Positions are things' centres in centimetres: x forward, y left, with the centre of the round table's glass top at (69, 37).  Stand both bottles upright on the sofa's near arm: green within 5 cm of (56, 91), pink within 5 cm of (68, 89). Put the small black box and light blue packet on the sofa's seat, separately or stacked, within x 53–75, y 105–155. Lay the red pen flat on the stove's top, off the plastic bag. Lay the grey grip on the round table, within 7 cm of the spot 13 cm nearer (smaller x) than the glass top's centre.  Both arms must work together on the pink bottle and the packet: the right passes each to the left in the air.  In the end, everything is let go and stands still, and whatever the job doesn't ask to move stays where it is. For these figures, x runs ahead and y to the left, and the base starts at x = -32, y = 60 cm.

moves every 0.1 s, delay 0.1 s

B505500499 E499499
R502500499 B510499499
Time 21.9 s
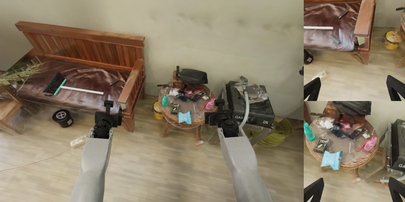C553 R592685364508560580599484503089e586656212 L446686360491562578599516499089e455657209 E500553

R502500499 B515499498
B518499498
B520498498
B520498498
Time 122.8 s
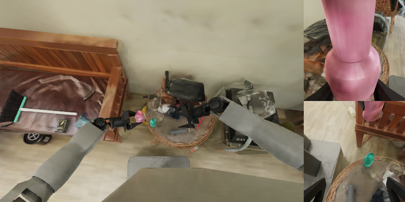C569 R535696298429569486481500598084e638620227 L481704303592529526527499404050e400631202 E500568

R528517508502491492500 L464510511500490501490
R528517508503491491500 L462510511500489500490
R527517509503491492500 L463511511499490501490
R528516509503491492500 L463511510499490501490
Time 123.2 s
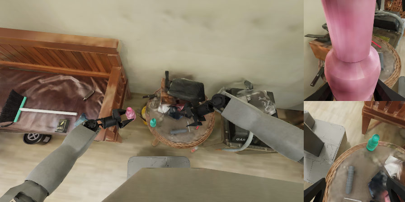C569 R546703301439577481469500595084e638618231 L468707308587529539541499409050e398629200 E500568

R529518508504491492500 L462510511500490501490e501502493
R527517508504491492500e499501506 L463509513500489501490e502503494
R528517507504491492500 L465511511499490501490
R527518507504491492500 L467512509499491500490
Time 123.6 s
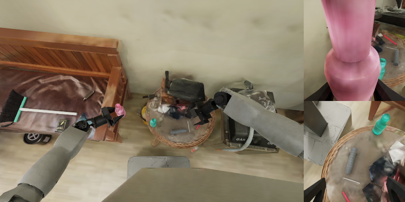C569 R559711303454586478457500590084e639617235 L452709314580530552555500416050e397629198 E500568

R525516508504492493500 L467510509500492500490
R526517508504491493500 L464510512500492500490
R526519508504491492500 L463511512500493501490
R524518506504492493500 L468510513500495501490
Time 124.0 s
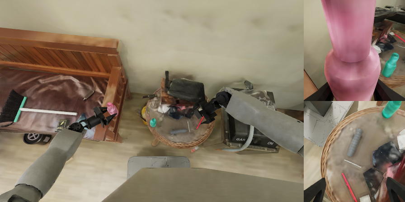C569 R568717306465591478448500585084e638616236 L440712317575530559562499422050e398629199 E500568

R522520507505491493460 L472512512500497500490
R523525508506489492460 L474513513500498500490
R517521506504492494469 L481512511
R513522506505492495490 L487513508
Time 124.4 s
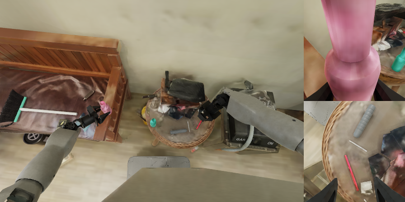C569 R578725308478596481438501578039e637616239 L430717320573531561565499424050e399630204 E500568

R514528508506490494500 L491516505
R512526505505491495500 L494514506
R510526505505492495500 L498513504
R511528507506491495500 L500512502
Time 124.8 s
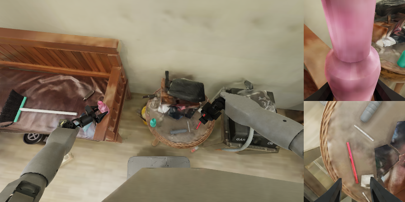C569 R584736311488599488428500569039e633619241 L428722322572531562565499424050e402632208 E500568

R512528506505492494500 L500511502
R507524504504493496500 L500507501
R505520504504493497500 L499506500
R505517504504494498500 L498506498
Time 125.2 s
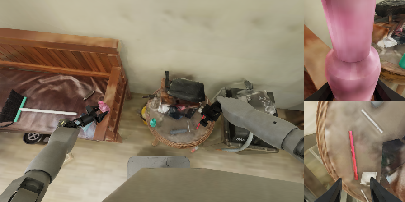C569 R588744313495600494422500563039e631621242 L428722323573529562565500424050e403633210 E500568

R505514503503496498500 L498506498
R504509501501497498500 L498506498
R502508501501497499500 L499506498e505505498
R501508503502497499500 L499505498e505505498
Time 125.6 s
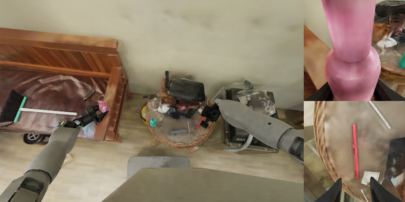C569 R590748314498600498419500559039e629622243 L428722323573529562565500424050e404633210 E500568

R502509502501497499500 L500505499
R502509500501498499500 L500504498
R502509501501498499500 L499503498
R502508501501498499500 L499503499
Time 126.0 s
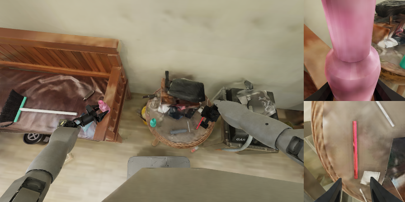C569 R591750315500600499418500558039e628622243 L428722324572529563565500424050e405634210 E500568

R501505500 L499503499
R499503500 L500503499
R499502501 L500503498
R499502501 L500503498
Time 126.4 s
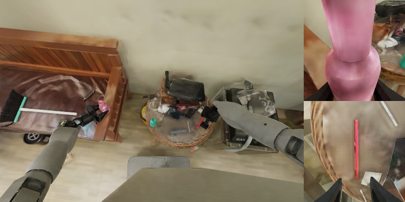C569 R592751314500600500418500557039e627623243 L428722324573529562565500424050e405634210 E500568

R499502501 L500503498
L500503500
L500503500
L500502500
L500502500
L500502500
L500502500
L499502500
L500502500
L500502500
L500502500
L500502500
L500502500
L500502500
L500502500
L500502500
L500502500
L500502500
hold
L500502500
hold
R500510499 L500502500500500500537
R500519500 L500502499500500500537
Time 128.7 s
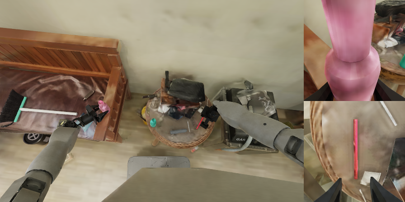C569 R592752315500600500418500557039e625624244 L428723323573530562565500424058e405634210 E500568

R500528499500499500500 L500500501501499499528
R497532499 L501498503502499499508
R496532500 L493493496
R497531501 L483489487
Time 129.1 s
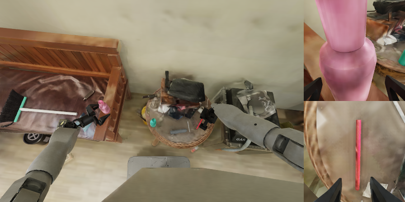C569 R593763314500600500417500556039e618628246 L428723322572530562565499424086e403633208 E500568

R496525502 L478487476
R498520502 L471485473
R497513502 L479490478
R499509502 L491490475
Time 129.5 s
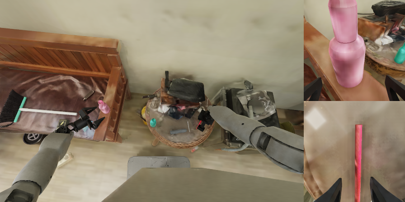C569 R592771314500600500417500556039e609631249 L419718313572531562566500424086e398629199 E500568

R500508501 L497487470499501501500
R501506502 L500488475
R500505501 L506495472e493490472
R499504501 L513494473499499502500e496491470
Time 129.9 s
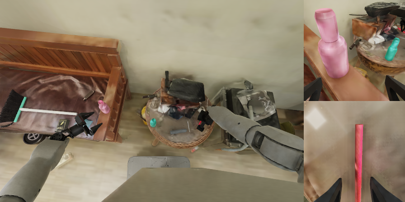C569 R592773315500600500417500556039e605632250 L419714303572532562565499424086e393623190 E500568

R499504501 L520491478
R500503501500500499460 L527498476498502500500
R500502501500500499460 L528503479497501501500
R500501501500500500475 L529500484
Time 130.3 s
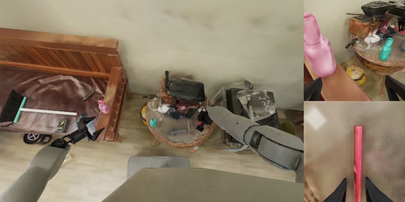C569 R591774315500600500417500556008e604633250 L428711296571534561565500424086e392621182 E500568

R501501501500500500493 L532501489499500501500
R502501501500500500493 L534505492499500502500
R501501501500500500493 L537505492
L538505494499500500500
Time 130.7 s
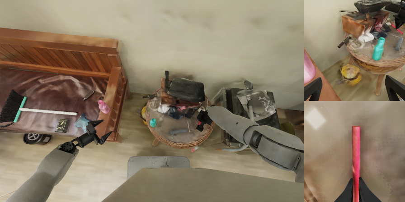C569 R591774315500600500417500556008e604633250 L442712292571537560565500424086e395621177 E500568

L537506496498500501500
R500502500 L537506496
R500496500 L536507497500500501500
R500490500 L536510498499500501500
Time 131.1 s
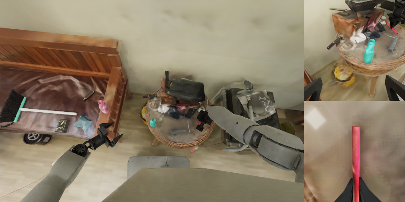C569 R590772315500600499416500555008e606632250 L456716288570541559564499424086e400624175 E500568

R502489501 L533508500
R508484501 L531511505500500501494
R508479501 L529517507500499502494
R507480502 L524515508
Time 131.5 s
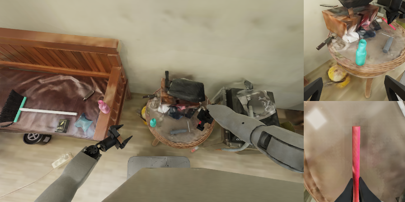C569 R590766315499600499416500554008e613629248 L467720288569543558564500423080e405628176 E500568

R511479501 L522521508499499500500
R512476500 L520527510498500501500
R512476500 L518528512
R518474501 L519526515500499501500
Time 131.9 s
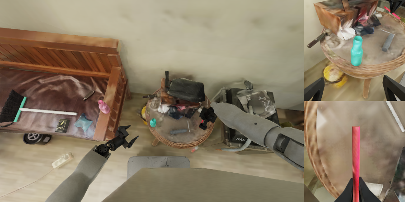C569 R593755315499600499416500554008e625623245 L476732290569546557564499423080e415635181 E500568

R519472500 L520528514
R519471500 L520530513500500501500
R520474500 L518527512
R517477501 L515521513
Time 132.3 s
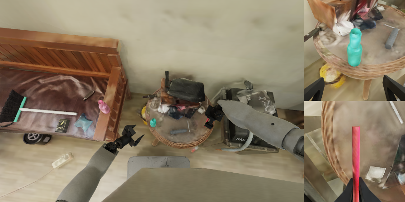C569 R598745314499600499416500554008e633618242 L482742293568547556564499423080e422640187 E500568

R513482501 L512517511500499500500
R511486501 L510515508
R508491501 L507510506
R506492502 L505508506
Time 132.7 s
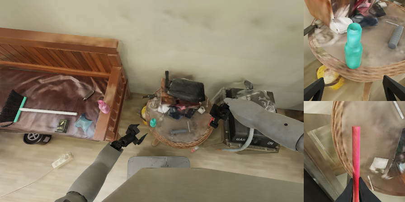C569 R601739313500600499416500554008e639614240 L486748295568548556564499423080e428643192 E500568

R506493502 L504507506
R506494502e505500494 L504508505
R507494502e504500494 L505507505
R505496499 L505507504
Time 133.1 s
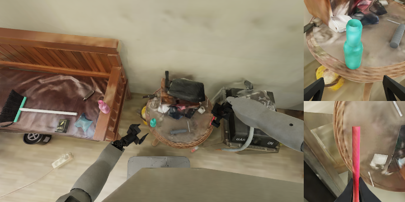C569 R602735315499600500417499555008e641612239 L487750296568548556564499423080e430644195 E500568

R505497497 L505506505
R504497499 L504505505
R504499500 L502503504
R503501500 L501501503
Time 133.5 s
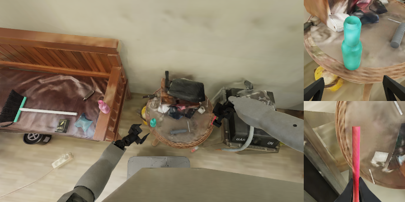C569 R604734314500600500416500555008e642612238 L489752297568548556564499423080e432645196 E500568

R502502500 L500501502
R501502500 L500501502
R501501500 L500501502
L500501502
R501501501 L500501502
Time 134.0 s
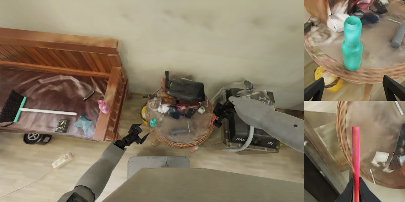C569 R604734313500600500416500555008e642611238 L489752297568547556564499423080e432645196 E500568

R501502501
R501502501
R500502501
hold
R500502500
hold
R500502500
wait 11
R509502499500496500493 L506506505
R519502498500493500493 L512510511
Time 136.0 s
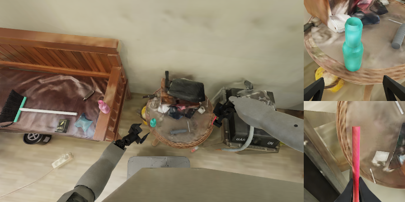C569 R604734314499600501415499553008e644610238 L489754298567548556564499424080e435646199 E500568

R533501497500489499493 L520512518
R541501494499487499493 L525512523
R543500496499486499493 L524512522
R543499497499486499493 L521512520
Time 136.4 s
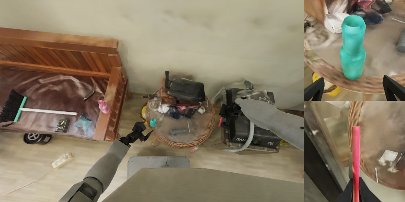C569 R617734312500600501408499540008e647607237 L496758304568547556564499423080e441647206 E500568

R531500497499490499493 L514510513
R530500496498491500493 L511509511
R533501495498488500493 L511509510
R529501495499490499493 L508509507
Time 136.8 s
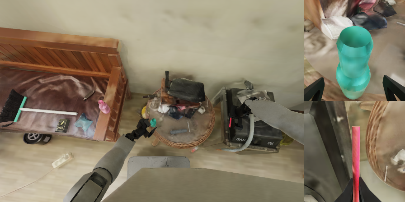C569 R629734312499600501403499525008e650603236 L501761308568547557564499424080e448648214 E500568

R534502496499492499493 L508505508
R536504496498492500493 L507504507
R528504495498494499493 L504504505
R522508496499497499493 L502503501500500501460
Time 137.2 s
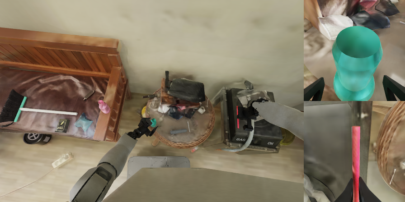C569 R643735311500600502401500515008e651601237 L504762311567547557565499424073e451648218 E500568

R518515496499497500493 L500502499500500501460
R514523497498497499493 L499502499500500500465
R505526498 L500502500500500500485
R496523501 L499502499500500500487
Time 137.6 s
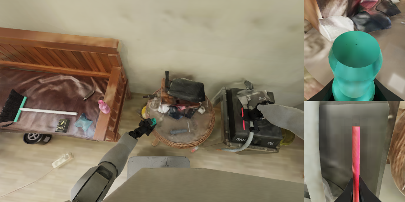C569 R650741309502600500401502513008e649604238 L504762311567547557565500424044e452648218 E500568

R493521501 L499502500500500500487
R496513501 L499495500500500500487
R499506501 L500487500
Re501498505 L500476498
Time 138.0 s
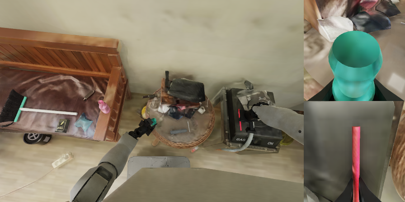C569 R646746309500600500401500513008e645607241 L506760311567548556564500423043e449648215 E500568

Re502497505 L496473496
R500500502 L490468494
L487467492
R501503498 L490477493
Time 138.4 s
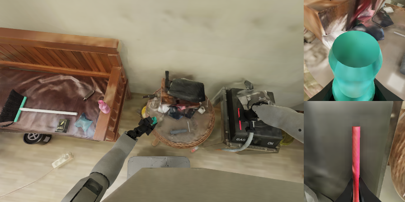C569 R647745311500600500401500512008e645607242 L503746309567548557564500423043e440647204 E500568

R501503497 L489479491
R500502498 L486476489
R500502499 L490470493
L487478491
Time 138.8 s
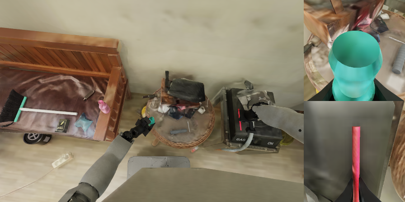C569 R647746309501600499401501512008e645607242 L500737307568547557564500423043e433645196 E500568

R500502500 L488482491
R499502500 L490483492
R499502501 L493485494
L495491496
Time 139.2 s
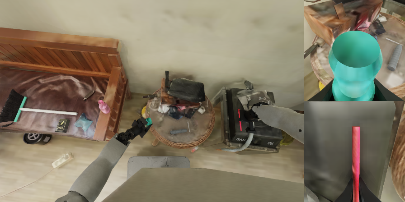C569 R647746309501600499401501512008e645606242 L496731303567548556564500423043e427642190 E500568

L496492497
L496493498
Re501498504 L496492499
Re501498505 L496494498
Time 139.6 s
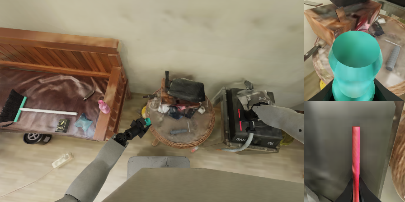C569 R647746309501600499401501512008e645606242 L494728303567548557564500423043e424641188 E500568

R501500503 L497494498
L497493498
R500503498 L497495499
R500502498 L498498500
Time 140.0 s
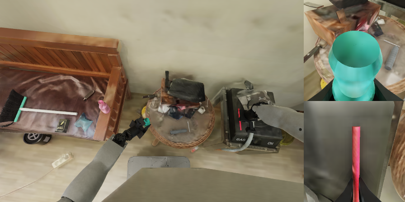C569 R647746310501600500401501512008e645606243 L493726302567548556564500423043e423640187 E500568

R500502499
R500502499
hold
hold
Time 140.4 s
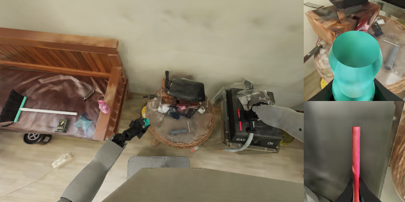C569 R647746309501600499401501512008e645606243 L493725302567548556564500423043e422640186 E500568

hold
R501502500
R501502500
hold
hold
hold
hold
hold
R500502500
R500502500
hold
R499502500
hold
R500502500
R500502500
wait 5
R500502500500500500523 L491493499500501500490
R500502500500500500523 L482485498500503500490
R500502500500500500519 L472480498500503501490
L467480498500503502490
